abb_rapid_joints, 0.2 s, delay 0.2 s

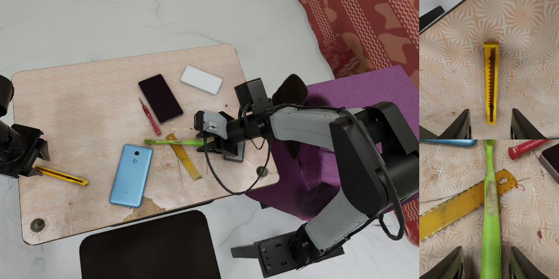R joints 10 104 45 -11 -42 -59, 308 -141 18, 14 70 -70, 98 -22 -2, 37. L joints -9 108 77 -64 11 -69, 312 231 62, -13 -16 -98, 87 -49 -3, 33. Camera 62 1 728, 33 -21 -92, -25 -96 14
T_ROB_R: MoveAbsJ [10.0,104.3,45.4,-10.6,-42.0,-58.8], vmax, fine, tool0;
T_ROB_R: g_MoveTo 37.1;
T_ROB_L: MoveAbsJ [-8.8,108.4,76.9,-64.2,10.6,-68.7], vmax, fine, tool0;
T_ROB_L: g_MoveTo 32.7;

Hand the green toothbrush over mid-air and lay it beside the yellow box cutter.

T_ROB_R: MoveAbsJ [10.3,104.7,45.5,-9.5,-41.1,-57.8], vmax, fine, tool0;
T_ROB_R: g_MoveTo 37.6;
T_ROB_L: MoveAbsJ [-8.8,107.0,78.2,-66.1,10.7,-68.7], vmax, fine, tool0;
T_ROB_L: g_MoveTo 33.9;
